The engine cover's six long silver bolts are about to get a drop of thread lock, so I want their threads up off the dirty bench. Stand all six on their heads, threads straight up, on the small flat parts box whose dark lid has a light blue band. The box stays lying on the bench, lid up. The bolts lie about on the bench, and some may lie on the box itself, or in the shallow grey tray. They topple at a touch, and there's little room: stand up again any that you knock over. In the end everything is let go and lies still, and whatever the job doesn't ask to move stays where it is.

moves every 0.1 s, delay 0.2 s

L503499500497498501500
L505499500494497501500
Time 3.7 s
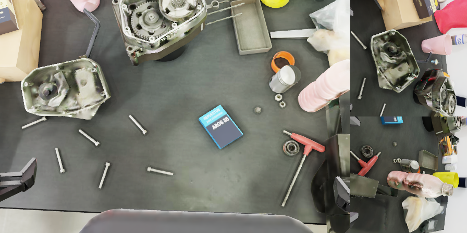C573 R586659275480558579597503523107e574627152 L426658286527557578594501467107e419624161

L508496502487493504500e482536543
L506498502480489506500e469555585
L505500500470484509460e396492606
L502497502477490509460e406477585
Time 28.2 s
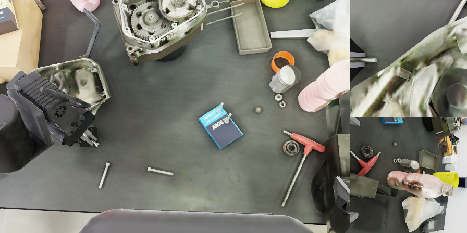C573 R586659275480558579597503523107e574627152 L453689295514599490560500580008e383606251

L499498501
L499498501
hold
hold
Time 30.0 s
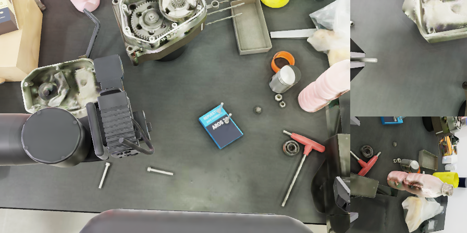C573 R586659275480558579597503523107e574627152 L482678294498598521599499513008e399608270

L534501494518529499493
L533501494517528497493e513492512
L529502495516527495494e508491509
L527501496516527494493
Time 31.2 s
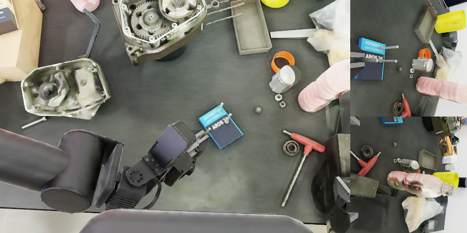C573 R586659275480558579597503523107e574627152 L518675293568550554562500422008e406610275

L525512499512502484494
L526513503512501484494
L525514504507500488494
L523516505504500493494
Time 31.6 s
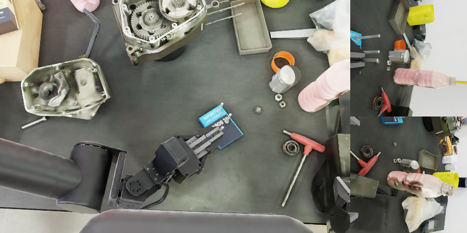C573 R586659275480558579597503523107e574627152 L527676296578520559560501420008e412621272

L518512504502501497494
L513512503
L507509501
L505506499
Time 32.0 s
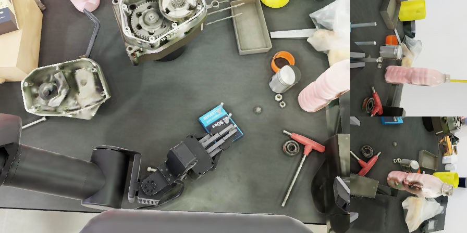C573 R586659275480558579597503523107e574627152 L534682299579514559560501420008e420630270

L503504498
L502503499
L502502499
L502502498
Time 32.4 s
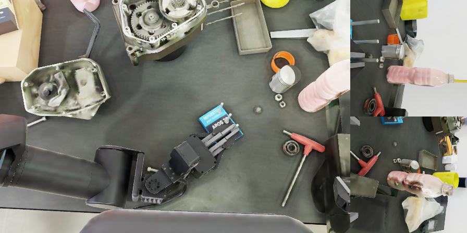C573 R586659275480558579597503523107e574627152 L534683299579514559560501420008e421631270

L502501498
L501501498
L501501499
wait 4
L500501499500500500514
L500501499500500500508
L500500499500500500505
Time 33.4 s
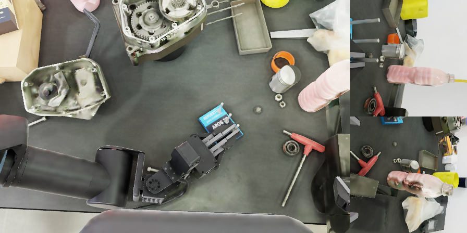C573 R586659275480558579597503523107e574627152 L535683299579514559560500420008e422631269

hold
L499498499
L497498498
L490495495
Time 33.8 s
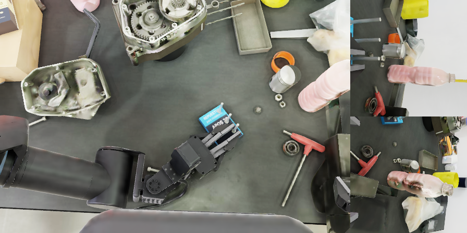C573 R586659275480558579597503523107e574627152 L535683298579514559560500420015e421631269

L483492491
L473488484496509506500
L465485479493518512500
L464484490493525518500
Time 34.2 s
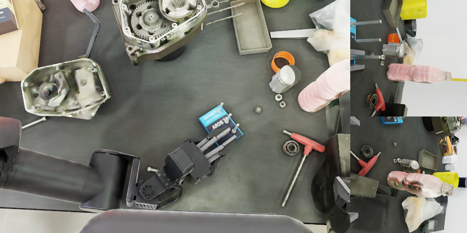C573 R586659275480558579597503523107e574627152 L530682292583518553554499416015e415624270

L471488495493529521500
L475487502497531523500
L476489502500532524500
L476489503504533524500e508444516
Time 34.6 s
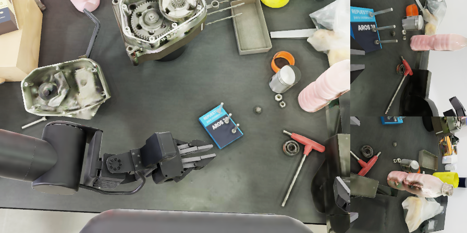C573 R586659275480558579597503523107e574627152 L519680285588544518521498402015e403604275

L476491501506534525500e518450517
L475493500509535525500
L474494500512537524500
L470498500516537523500
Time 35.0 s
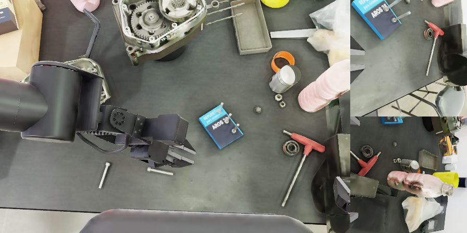C573 R586659275480558579597503523107e574627152 L507678282561576477466499406015e409581282

L468499499519538522500
L465499495522539521506
L463499494524540518506
L460500492526540515500e529466496
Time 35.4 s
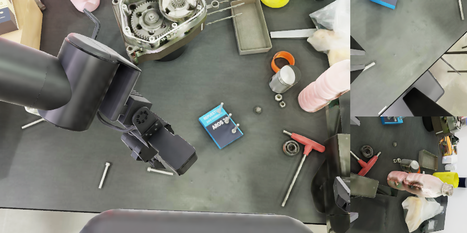C573 R586659275480558579597503523107e574627152 L495679281524594476426501432015e422566286

L458500492527539512500e526473495
L458501488527538507500
L456503488528539503500
L454507486522532502500e544514508
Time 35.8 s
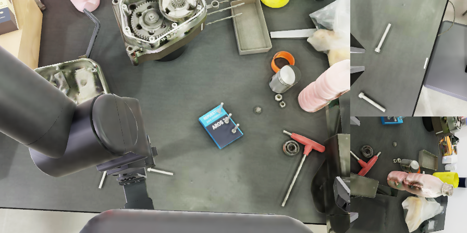C573 R586659275480558579597503523107e574627152 L479679280501599516400503491020e437555287

L453511483516525502500e522545516
L463516485507512502500
L473518487502505502500e495538511
L484513492
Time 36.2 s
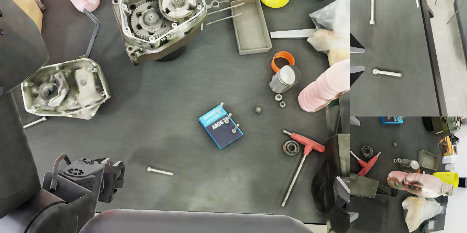C573 R586659275480558579597503523107e574627152 L467681278512591539403501526020e448558289

L494505498
hold
hold
hold
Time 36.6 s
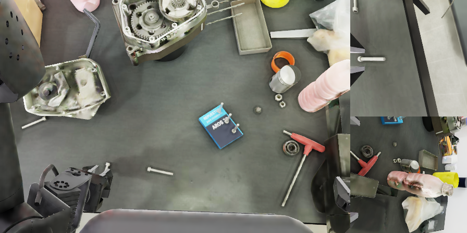C573 R586659275480558579597503523107e574627152 L462685275511591539404499529020e447567291

L501503500500500499494
L501506499500500499494
L500511499
L500514498e482516502
L500512499e477514502
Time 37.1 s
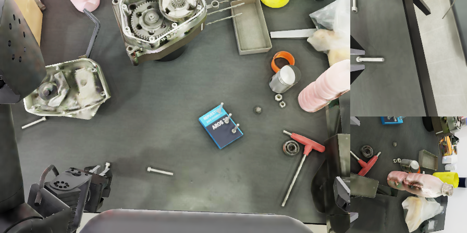C573 R586659275480558579597503523107e574627152 L462687275512591539404500528015e445569291

L498510500
L501506499
L501504499e484505499
L501502500500500500486e478502498
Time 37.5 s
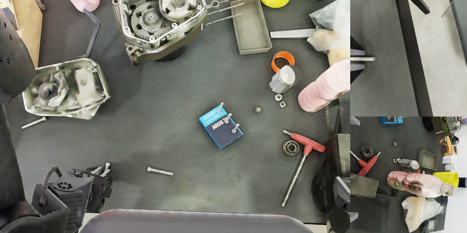C573 R586659275480558579597503523107e574627152 L462690275512591539404500528015e441573292

L501502500500499500486
L500500500500500500493
L500500500500500500495
L500495500500500500495
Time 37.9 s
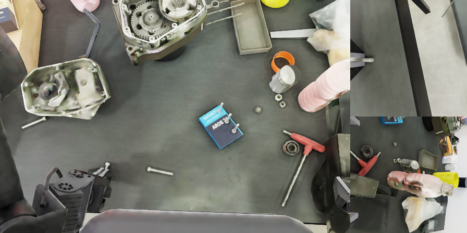C573 R586659275480558579597503523107e574627152 L462691275511591540404500528006e438574292

L500495500500500500495
L499497500e499496499
hold
hold
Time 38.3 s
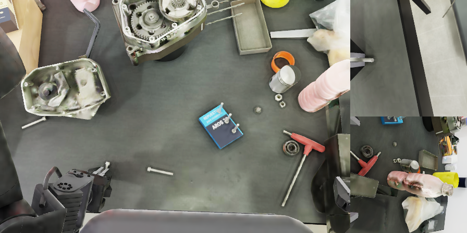C573 R586659275480558579597503523107e574627152 L462689276511591540404500528006e438573292

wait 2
L502493499
L502487500
L512478505499493500495e474478492
L522472510498486501495e463478489
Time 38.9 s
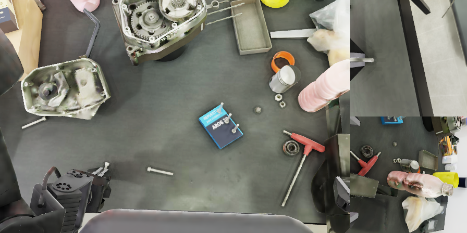C573 R586659275480558579597503523107e574627152 L462688275511591539404500528006e436571291

L536474515495477498495
L540482514491471498495
L542488514489471496495
L541492512487472494495
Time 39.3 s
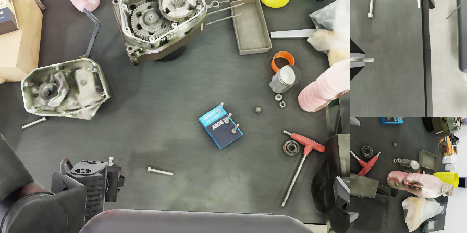C573 R586659275480558579597503523107e574627152 L468680278498594534400497503006e425566288

L536495511485473493495
L534497510484474492495
L531499509484474491495
L530499509484475490495
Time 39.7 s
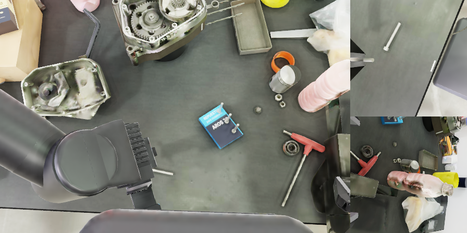C573 R586659275480558579597503523107e574627152 L484677282495599509408499460006e417578286

L529499508485475488495
L528499509486475487495
L525500507487475487495
L524500507489475487495
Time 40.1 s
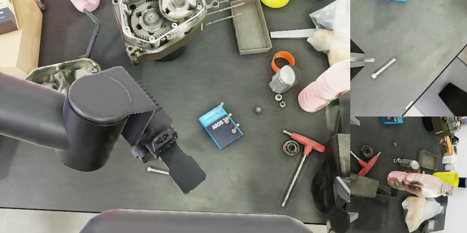C573 R586659275480558579597503523107e574627152 L495676285511599489428500431006e413590284

L522501506490476486495
L521501506490476485495
L518501505491477485495
L518501505493478485495
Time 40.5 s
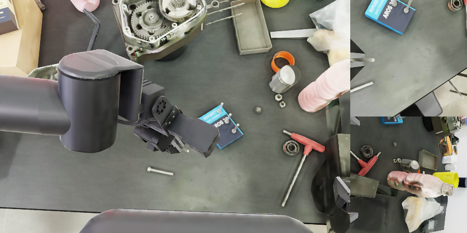C573 R586659275480558579597503523107e574627152 L505675289536592483455501411006e408601279

L517502504494481485495
L516503503494483484495
L515503503495486483495
L514504502496488483495
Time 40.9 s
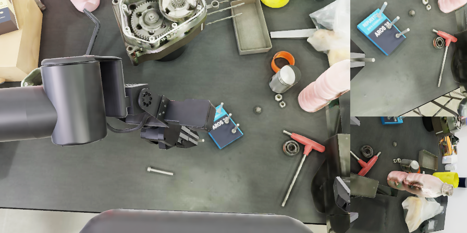C573 R586659275480558579597503523107e574627152 L512675291557582489479502402006e404611273

L513505502496492482495
L513506501496495482495
L512508502497497482495
L513508502498499482495
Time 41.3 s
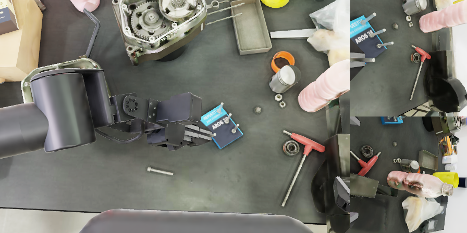C573 R586659275480558579597503523107e574627152 L519675293579561495493501400006e400620264

L513512501497500484495
L516513500497500485495
L513515499498499491495
L509516498
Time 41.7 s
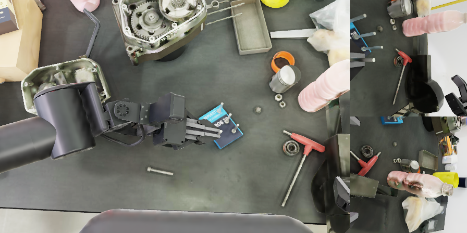C573 R586659275480558579597503523107e574627152 L524677294591542495494501400006e401626259

L506511499
L504508499
L502505499
L502503498
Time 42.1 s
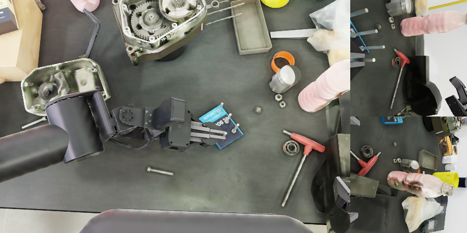C573 R586659275480558579597503523107e574627152 L527682295593537496495501400006e405631258

L501501498
L501501498
hold
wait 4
L500500500500501500514
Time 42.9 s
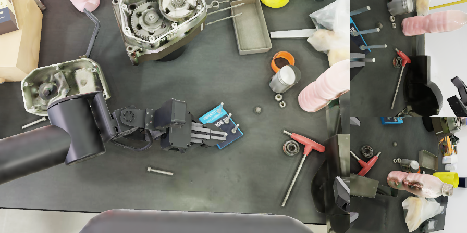C573 R586659275480558579597503523107e574627152 L527682294593537495495500400006e405631258

L500500500500501500509
L500500501500500500506
hold
L499498501
L498497501
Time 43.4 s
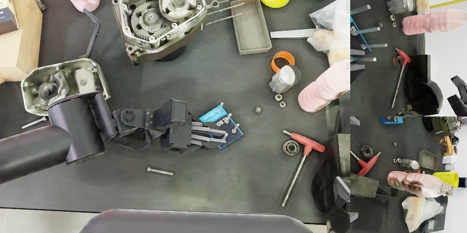C573 R586659275480558579597503523107e574627152 L527683294593537495494500400015e405631258

L489494501
L480492502
L457488506500499501500
L439485507501500502500
L429489509502506511500
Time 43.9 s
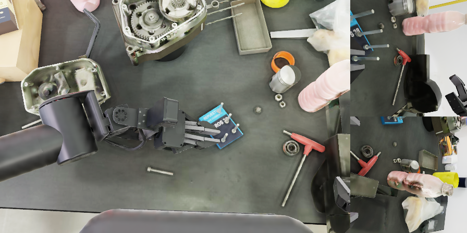C573 R586659275480558579597503523107e574627152 L522680294593537494494500400014e401628257

L431491508503513518500
L441489510507523522500
L448491510509531523500
L455491512511536521500
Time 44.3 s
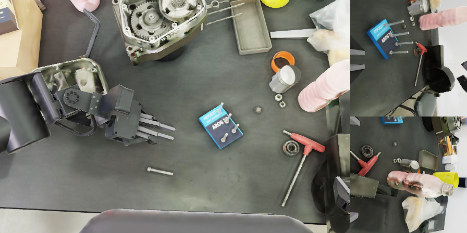C573 R586659275480558579597503523107e574627152 L496677294583553481478500402014e390615255

L459492511513538518500
L460493510516540516500
L459493510518541515500
L458493509520542512500
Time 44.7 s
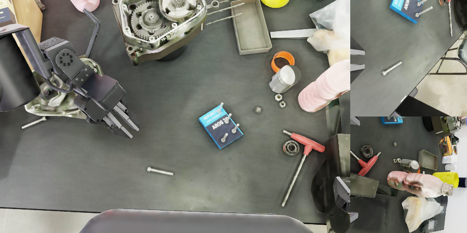C573 R586659275480558579597503523107e574627152 L476675296545578457431500428014e392607263

L457493509522543509500
L456494508523544505500
L455494508524544502500
L456495507524544497500
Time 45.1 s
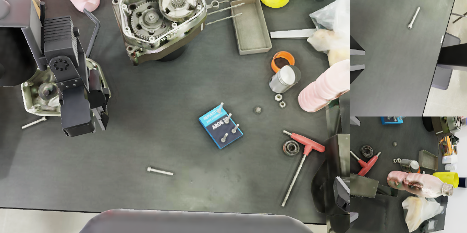C573 R586659275480558579597503523107e574627152 L459673299506594468401501484014e394601268

L458495506523544494500
L458495506521545490500
L459497504518546488500
L449503502514549487500e459477430
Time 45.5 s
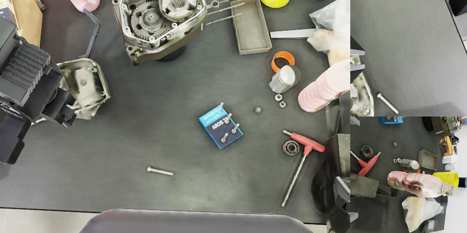C573 R586659275480558579597503523107e574627152 L442672302501600501412501547014e387596262

L443506505513548488500e460471423
L440502500510550490500e463469421
L437511493507546494500e470475430
L436522486503541498500e478483442
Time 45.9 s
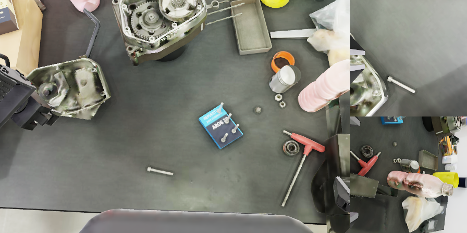C573 R586659275480558579597503523107e574627152 L435676307516598515429501571014e379594250

L447526479499533501500e485490458
L461530473496523503500e492496474
L475523478495509504500e497499488
L500500500500500500500
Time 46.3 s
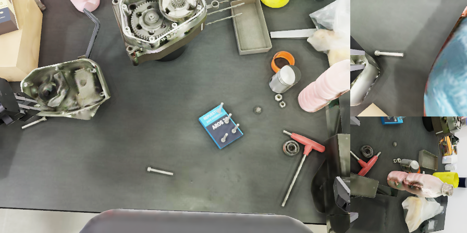C573 R586659275480558579597503523107e574627152 L423679310528595517457497590014e374590238

L500500500500500500500
L497498497
L498497498
L499497500
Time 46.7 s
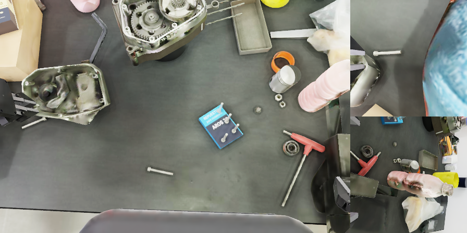C573 R586659275480558579597503523107e574627152 L422679309528595515462496593014e373589236

L499498500
hold
L498498499498500499500
L497498498497500499500
L492498498498499501500
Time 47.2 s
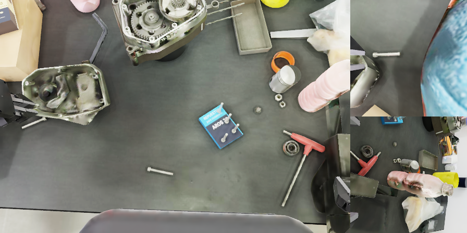C573 R586659275480558579597503523107e574627152 L422678308528595514463497593014e373589236

L489498495499498502500
L486502492499498502500
L486506491499498503500
L490513492
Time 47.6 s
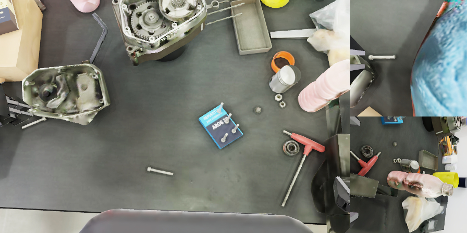C573 R586659275480558579597503523107e574627152 L419678307527595512461500592014e373588235

L494517494
L496515496
L499512498
L501507500
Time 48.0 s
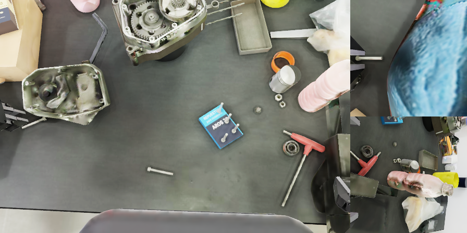C573 R586659275480558579597503523107e574627152 L416683304525596511460500592014e373588234

L501505499
L500502500
hold
hold
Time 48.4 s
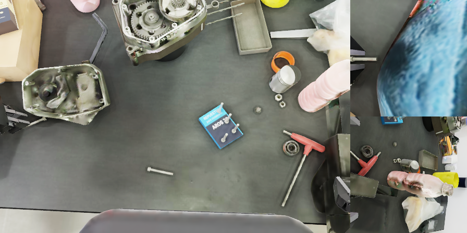C573 R586659275480558579597503523107e574627152 L416684304525596511460500592014e373589234

hold
L500503500
L501505500
L502509500500500501500
L503513500499500502500
L502514499
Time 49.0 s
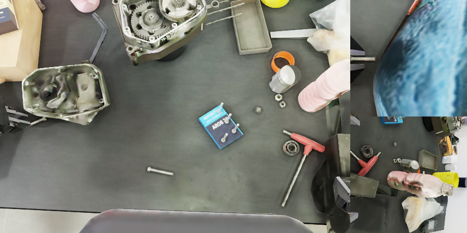C573 R586659275480558579597503523107e574627152 L416686305525596512460499592014e373590235

L502512500499499502500
L501509500
L502506499
L500504499
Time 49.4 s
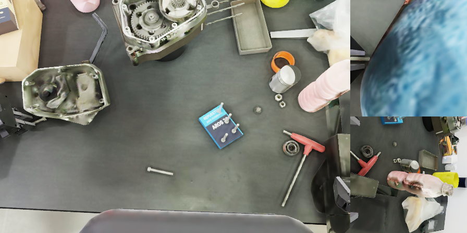C573 R586659275480558579597503523107e574627152 L417690305522597511459499591014e374592237

L500502499
L500502499
L501502499
L501502499
L500502499
L500502499
L501502499
L501502499
L500502499
L500502499
L500502499
L500502499
L500502499
L500502499
L500502499499500500486
L500502499499500500486
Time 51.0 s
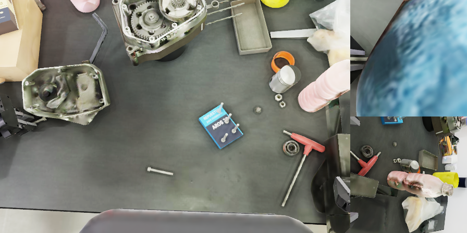C573 R586659275480558579597503523107e574627152 L417691305522597511459499591014e374592238

L500502500500500500493
L500500499500500500495
L499500499500500500495
L499500499500500500495
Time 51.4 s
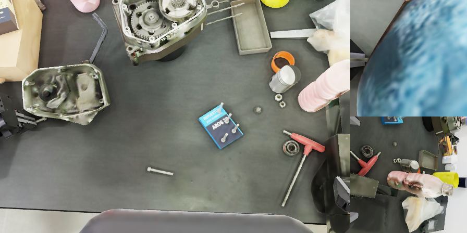C573 R586659275480558579597503523107e574627152 L417691305522597510459500591006e374592238

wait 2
L499498497
L499495495
L499494491
L499493489
L499493490
L499494491
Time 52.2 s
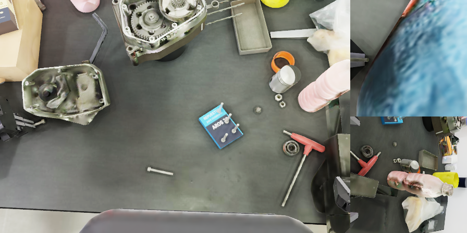C573 R586659275480558579597503523107e574627152 L417690302522597510460500591006e373591236

L500496495
L500498499
hold
hold
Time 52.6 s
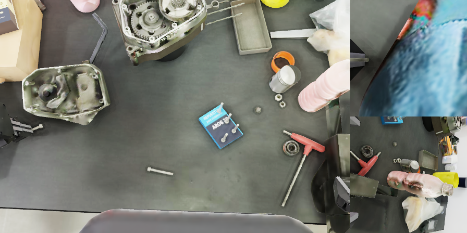C573 R586659275480558579597503523107e574627152 L417688299522597510460500591006e373589234

L500497499
L501494499
L505484496500499500495
L509475494500498500495
L518470494501493500495
L526470494502488500495
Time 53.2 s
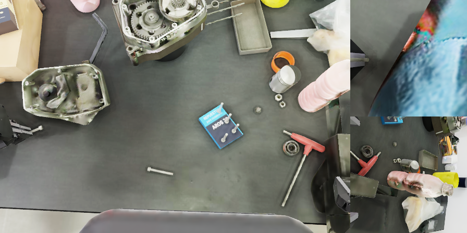C573 R586659275480558579597503523107e574627152 L418685297522597509458501591006e372589233

L527475496501488501495
L524482500500489502495
L521487502500490502495
L519489503499490502495
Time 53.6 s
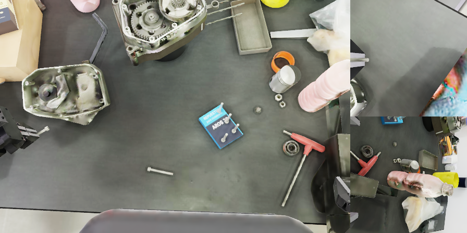C573 R586659275480558579597503523107e574627152 L427676293519598512443501582006e373588235

L517491502498489503495
L517492503498489503495
L518493502498488503495
L518494501497487503495
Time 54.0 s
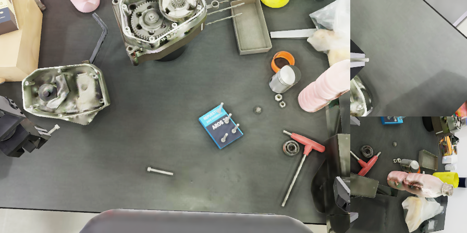C573 R586659275480558579597503523107e574627152 L434672292512599512430500572006e376590244

L521495500495484503495
L523495500494481504495
L528496500490478505495e516502528
L532496499488476506495e519501530
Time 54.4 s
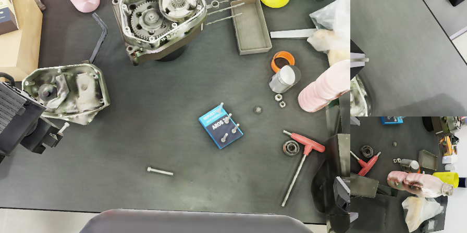C573 R586659275480558579597503523107e574627152 L443670292504600507414500551006e381594253

L534496501486474506495
L537496499485473504495
L537498500484472502495
L537499500484472500495
